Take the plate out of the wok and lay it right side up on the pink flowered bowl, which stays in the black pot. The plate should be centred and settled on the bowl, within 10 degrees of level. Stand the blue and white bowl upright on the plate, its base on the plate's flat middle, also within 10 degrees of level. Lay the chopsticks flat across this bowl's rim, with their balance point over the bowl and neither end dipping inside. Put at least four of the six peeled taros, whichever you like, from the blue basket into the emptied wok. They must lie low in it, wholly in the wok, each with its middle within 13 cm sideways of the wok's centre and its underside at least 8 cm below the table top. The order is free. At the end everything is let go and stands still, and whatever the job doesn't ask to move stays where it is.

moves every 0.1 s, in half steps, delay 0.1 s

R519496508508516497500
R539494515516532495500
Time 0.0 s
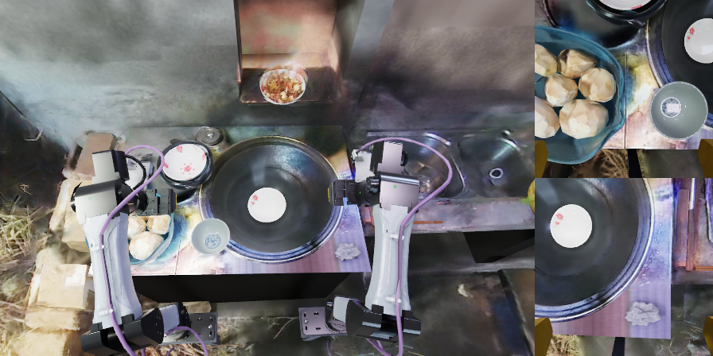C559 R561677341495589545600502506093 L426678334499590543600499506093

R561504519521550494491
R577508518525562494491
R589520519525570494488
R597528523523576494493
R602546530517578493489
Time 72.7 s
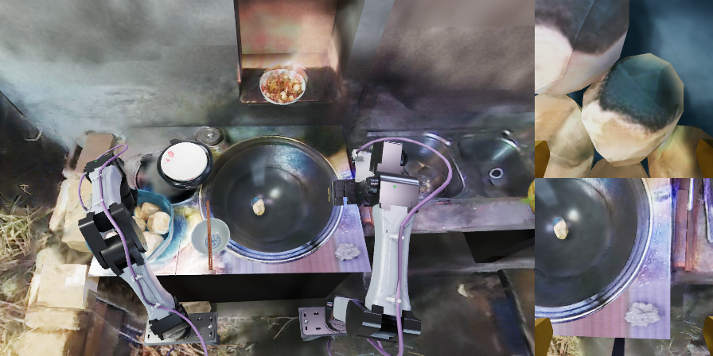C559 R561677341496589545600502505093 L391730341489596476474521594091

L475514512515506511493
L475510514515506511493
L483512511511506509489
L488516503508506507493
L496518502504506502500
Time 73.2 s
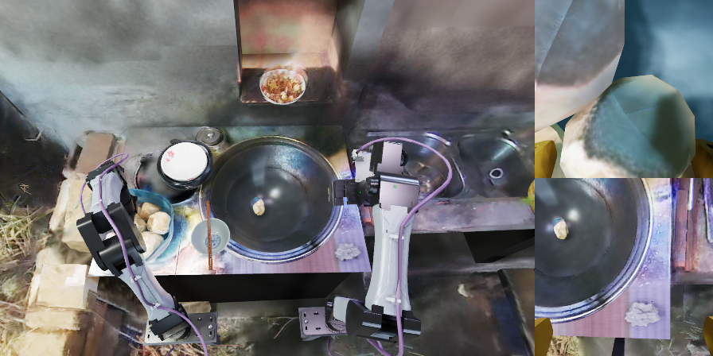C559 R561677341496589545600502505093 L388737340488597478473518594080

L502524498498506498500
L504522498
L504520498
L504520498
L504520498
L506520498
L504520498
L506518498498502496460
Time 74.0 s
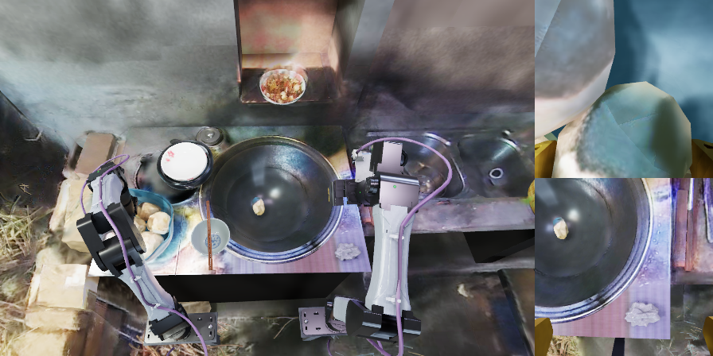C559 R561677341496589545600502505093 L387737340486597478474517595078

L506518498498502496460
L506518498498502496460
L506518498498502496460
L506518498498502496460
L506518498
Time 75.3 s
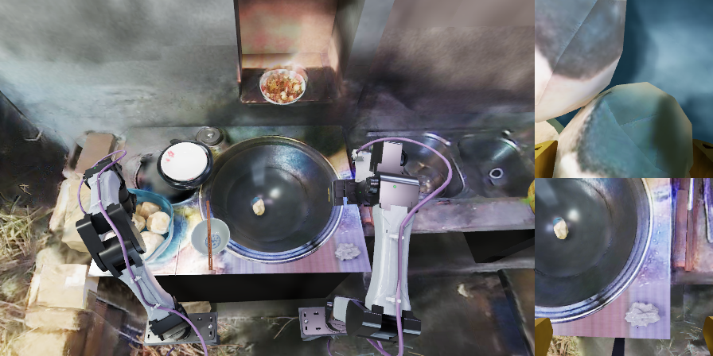C559 R561677341496589545600502505093 L389732341489597480475517595076

L525374520538520503490
L526372528550524506490
L530376532556526508490
L530380528558526508490
L528382530557524510490
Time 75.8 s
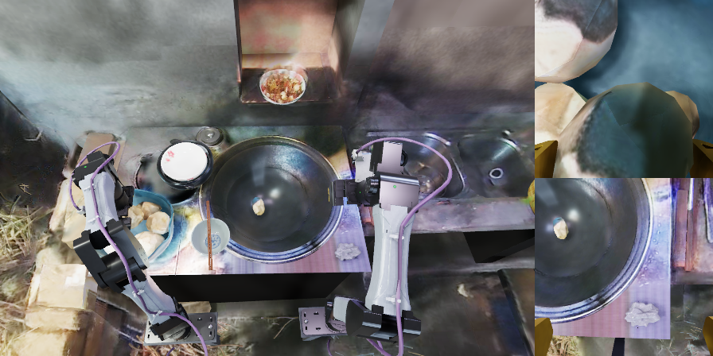C559 R561677341496589545600502505093 L393717342490599499483500599076

L518396531551520512490
L512408531545516513490
L504444530531512510490
L498472532519510508490
L494476532517508507490
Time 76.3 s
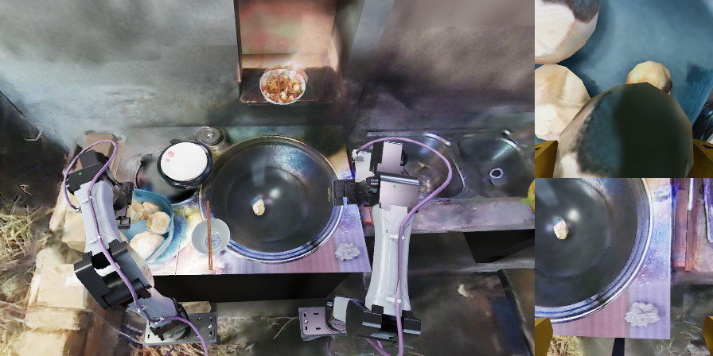C559 R561677341496589545600502505093 L397708342490598514490485598076

L494474532517506507490
L494472532517506507490
L494472532517506507490
L492470531519506509490
L492470531519506509490
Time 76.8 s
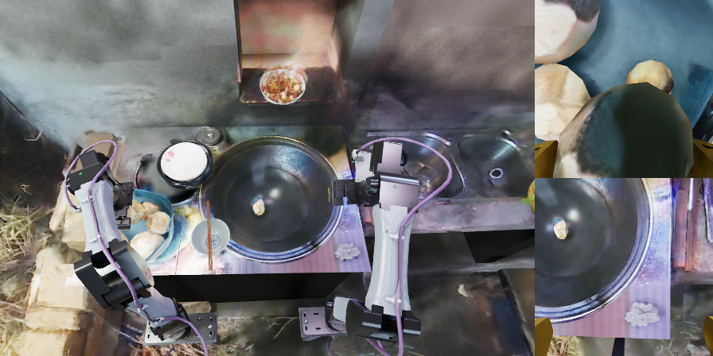C559 R561677341496589545600502505093 L397708342490599514490485598076

L492470531519506509490
L494470530519506509490
L494470530519506509490
L494470530519506509490
L492468529519506509490
L492468529519506509490
L492468529519506509490
L494468530519506509490
L494468532519506509490
L494468528517506507490
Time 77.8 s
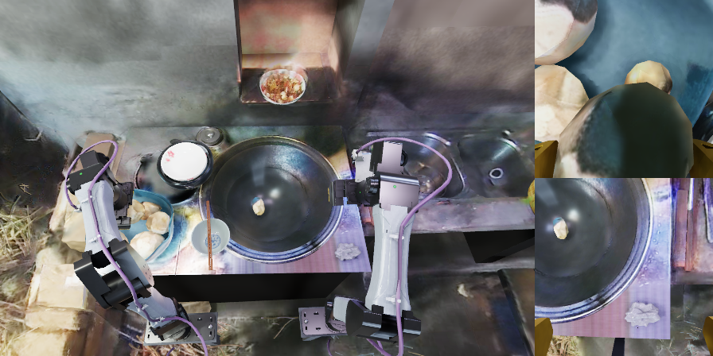C559 R561677341496589545600502505093 L397708342490598514491485598076

L494468524515504507490
L494470524515504507490
L494470524515504507490
L494468522515504507490
L494468522515504507490
L494470522515504507490
L494468524515504507490
L494470524515504507490
L494470522515504509490
L494468522515504509490
L520454528523504508490
L546438534529504508490
L587438543532512506490
L617436549534516505490
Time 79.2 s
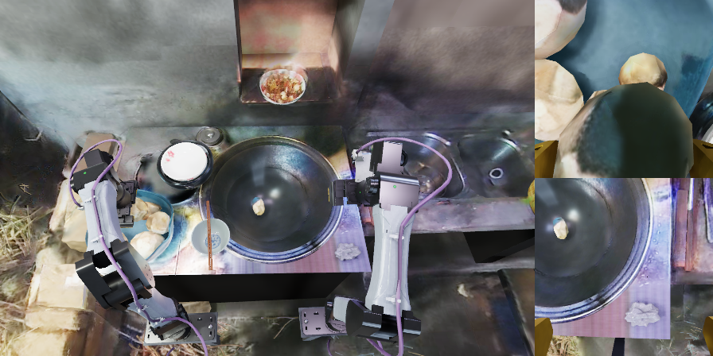C559 R561677341496589545600502505093 L401708344491598517494482598076

L638444555534522501490
L650452558532524498490
L653456568530526496490
L657454578532526496490
L656456584532526496490
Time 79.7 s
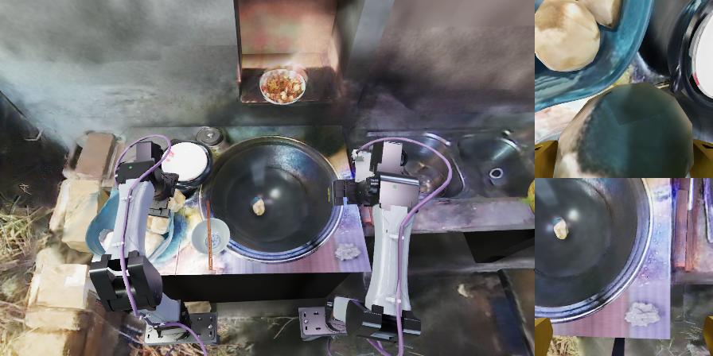C559 R561677341496589545600502505093 L431705352497597525515476596076

L657458592535526495490
L659466598535524495490
L659472596537524493490
L659486596537522493490
L657496596537522491490
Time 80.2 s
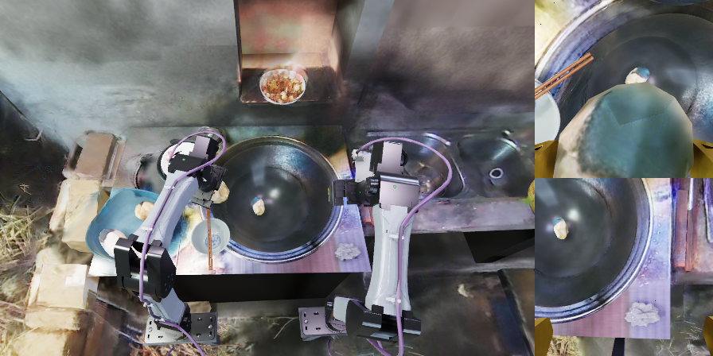C559 R561677341496589545600502505093 L464708361506595530537470588076

L651518598535518489490
L647530599533516486490
L635550597531514486490
L629562596529512484490
L615574591525508484490
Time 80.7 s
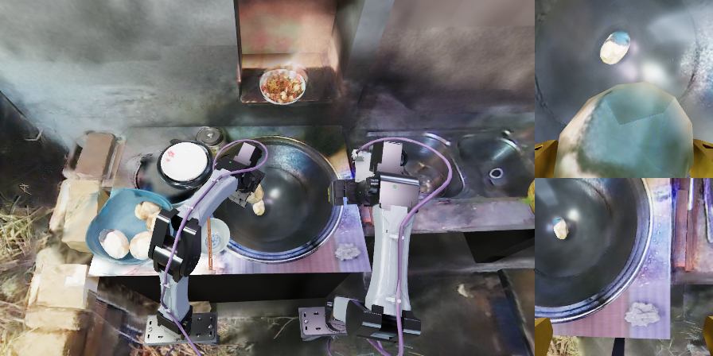C559 R561677341496589545600502505093 L491727370513595530551468580076

L606584588523506484490
L594590585521504484490
L588596581521502482490
L578598576519502483490
L573598572519500483490
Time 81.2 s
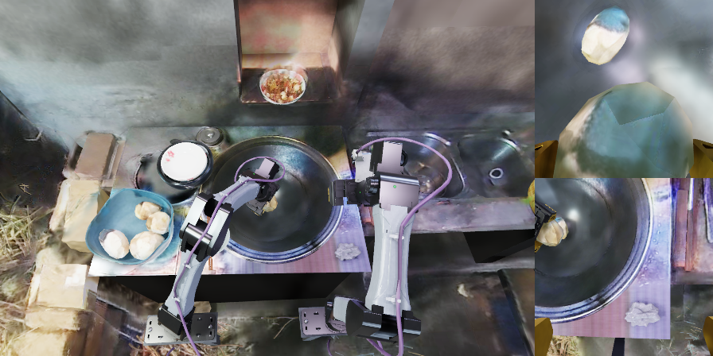C559 R561677341496589545600502505093 L502758377513596526555471579076

L565578569519500483490
L559560565521500484490
L554530560523500484490
L552512560523500484490
L546504552521500486490
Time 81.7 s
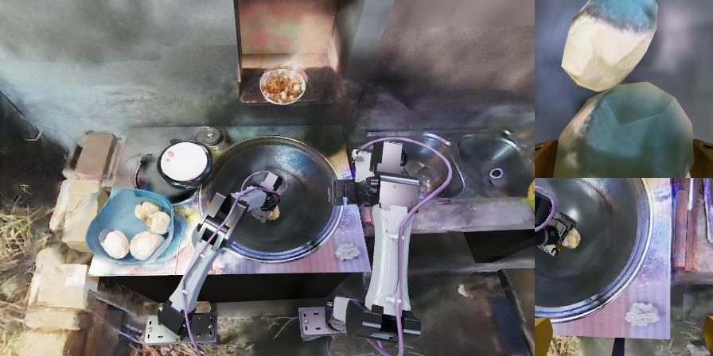C559 R561677341496589545600502505093 L506782379513596524555473579076

L543506547519500487490
L530506530515502491490
L515508519510502495490
L511502515510502497490
L509498517508500497490
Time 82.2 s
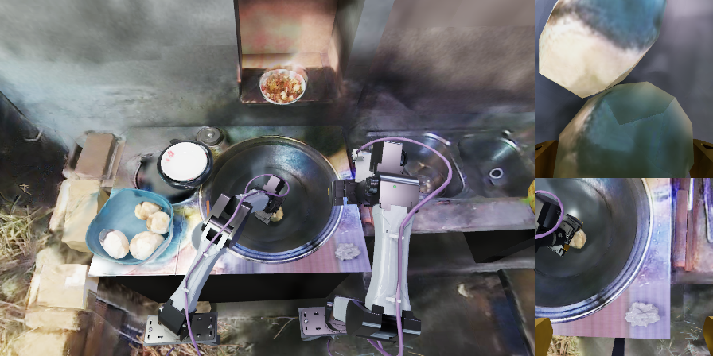C559 R561677341496589545600502505093 L509787380517595525556470577076

L509496517508500497490
L507496517508500499490
L507496517508500499490
L507496517508500499490
L507496517508500499490
L507496517508500499490
L507496517508500499490
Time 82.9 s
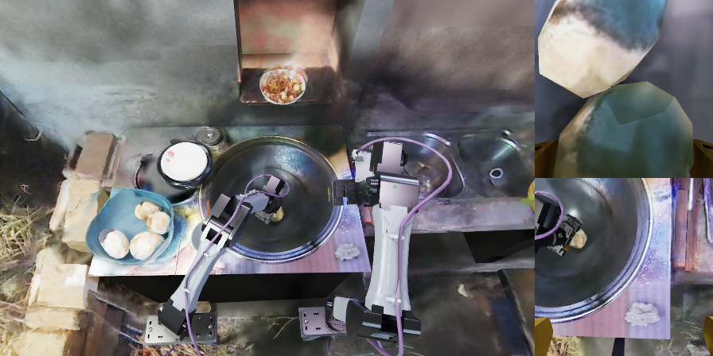C559 R561677341496589545600502505093 L510787380517595526556469577076

L505494514508500499490
L505492512506500498490
L505492512506500498490
L503492512506500498490
L503492512506500500490
L503492512
L503492512
L503492512
L503492512
L503492512
L503492510
L503492510
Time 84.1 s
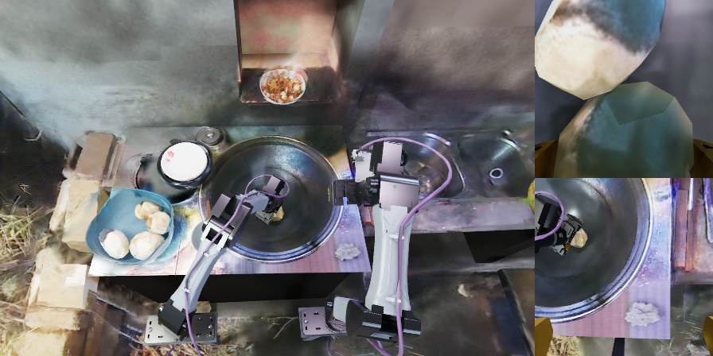C559 R561677341496589545600502505093 L510788381517595527555468577076

L503492508
L503494508
L504494506
L504494506
L503494508
L503494508
L503492508
L503492508
L501492508
L503492508
L504492506502500498518
L504492506502500498518
L504494506502500498516
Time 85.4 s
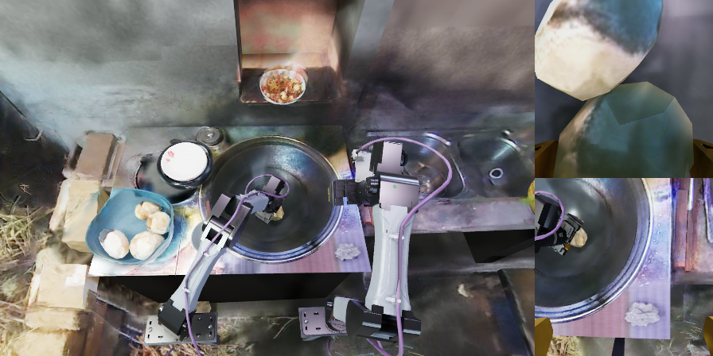C559 R561677341496589545600502505093 L510787381517594528555467577084

L504494502
L504496500
L502496498
L499454490500504500500
L493412483
L479382464500510506500
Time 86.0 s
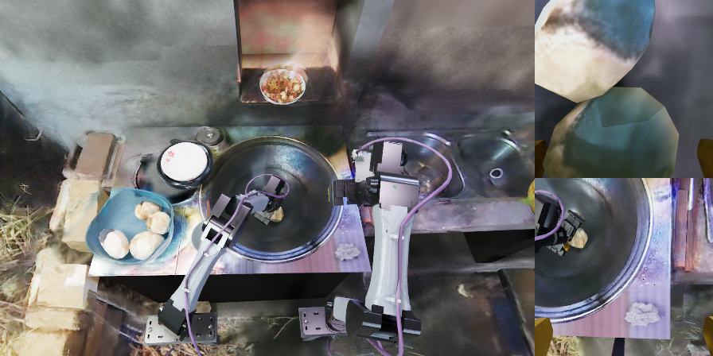C559 R561677341496589545600502505093 L510787382517594529556466576092

L467356453499516510500
L458346451501526516500
L448358446500534524500
L437362437502544530500
L425358430501550536500
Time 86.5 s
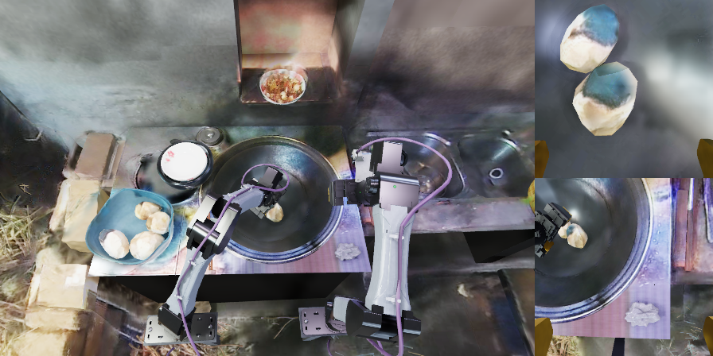C559 R561677341496589545600502505093 L506762378516593534566465566092

L417348426499552536500
L413338425499552534500
L403338424499546534500
L394344420495542534500
L378360414491534533500
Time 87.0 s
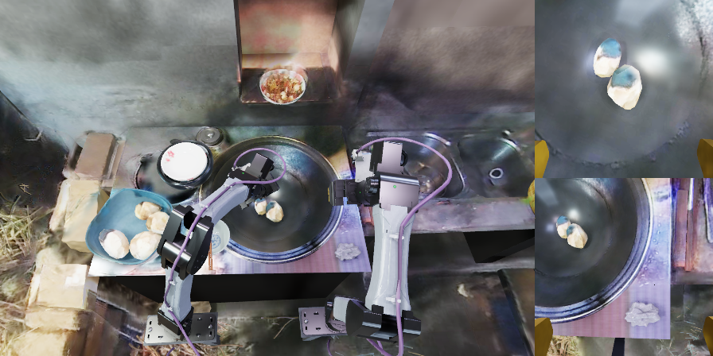C559 R561677341496589545600502505093 L494731371510592538587473541092

L368370414487528533500
L356382415484516531500
L348392414482508529500
L338418411476496528500
L334438409472488528500
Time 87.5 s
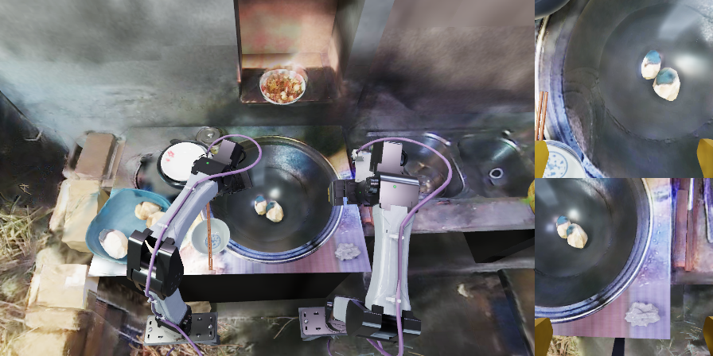C559 R561677341496589545600502505093 L469708363498593536594489533092

L332458411468480526500
L332470411466474525500
L332492413460470523500
L336508415456466523500
L340512418456464521500
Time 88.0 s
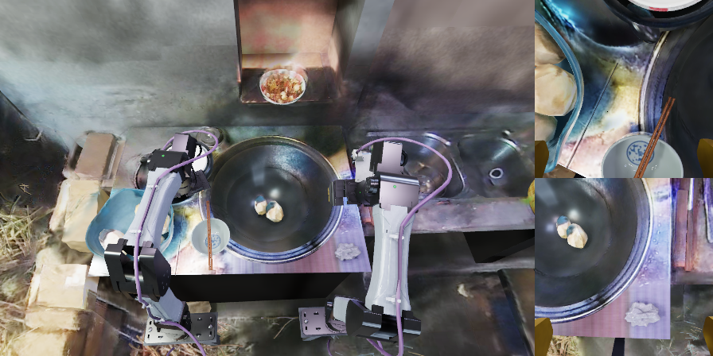C559 R561677341496589545600502505093 L435704354478596519586509550092

L345518422454464519500
L361516425459466515500
L375510428463468513500
L403506432465474509500
L419504438467478506500
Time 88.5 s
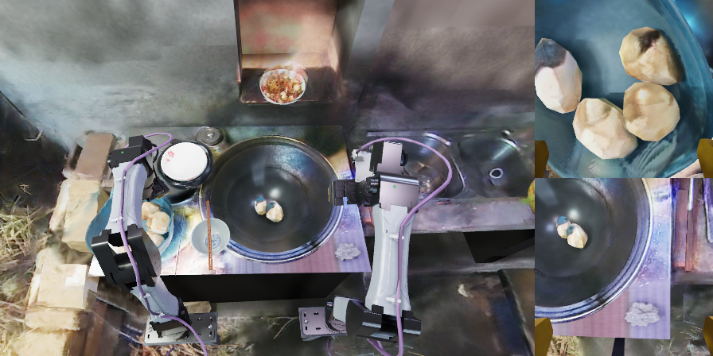C559 R561677341496589545600502505093 L404708346466594495568529568092

L434508439468480502500
L439512437466480499500
L444522440466480495500
L446530442467480491500
L462536449469482490500
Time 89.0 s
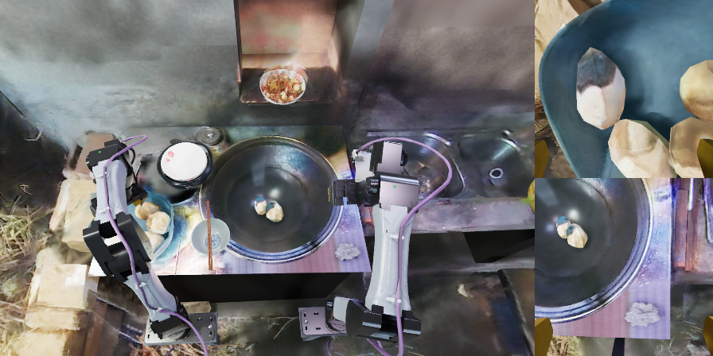C559 R561677341496589545600502505093 L388712341465591479556539573092

L474536452471486486500
L501530460477492484500
L519524465483494483500
L524510470487496485500
L526506470487496485500
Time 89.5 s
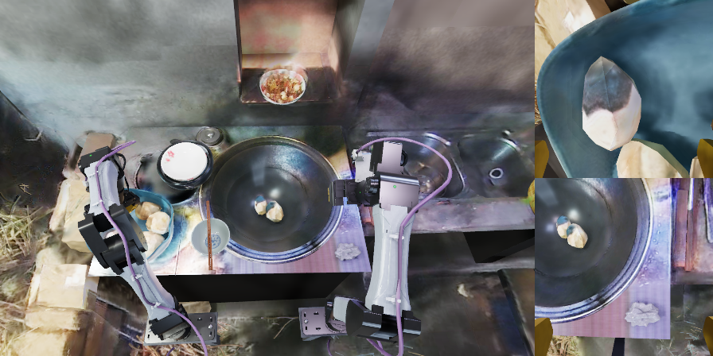C559 R561677341496589545600502505093 L382719339469590469553543573092

L524506470487496485500
L524506470487498485500
L524506470487498485500
L524506470487498485500
L524506470487496485500
L524506470487496485500
L524506470487496485500
L524506470487496485500
L524506470489496485500
L522504470487498487500
L518504471489498489500
L516502471489498491500
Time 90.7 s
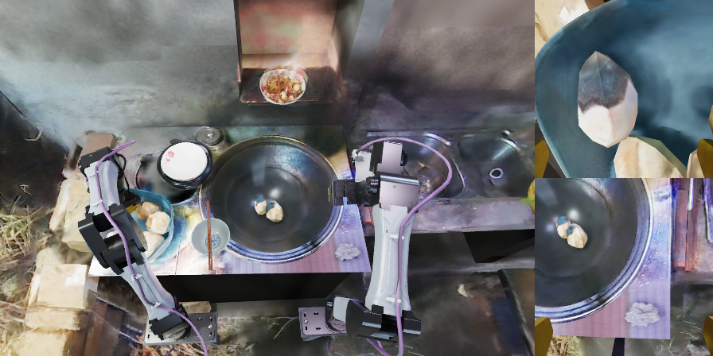C559 R561677341496589545600502505093 L383720339472591469554542573092

L516502473489498491500
L514502473488498493500
L514500473488498493500
L514500473488498493500
L514500473488498493500
L514500473488498493500
L514500473488498493500
L512500477490498493500
L509500485494498496500
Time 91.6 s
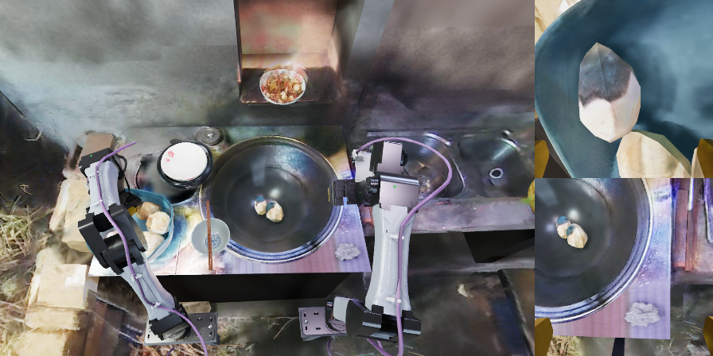C559 R561677341496589545600502505093 L384720337473590466555543572092

L505500490
L502500494
L502498496
L500496498
L500496498
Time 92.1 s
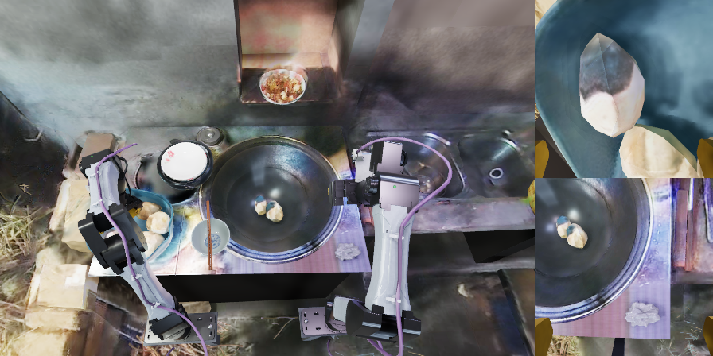C559 R561677341496589545600502505093 L385720335475590464555544571092

L500496498
L500496498
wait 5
L486504495499494514500
L471510488498488530500
L467524483498488530500
L463530487502492530500
L460526495508498525500
L460522495512502521500
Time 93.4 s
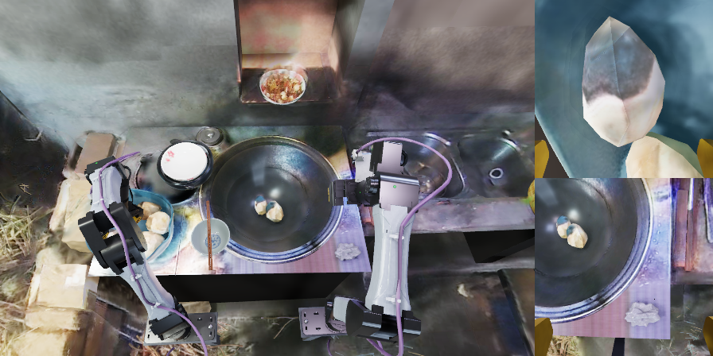C559 R561677341496589545600502505093 L384727330473585456549552570092

L458516499514502521500
L460512501515504519500
L461508507515506519493
L463510509513506517493
L467510506511506515490
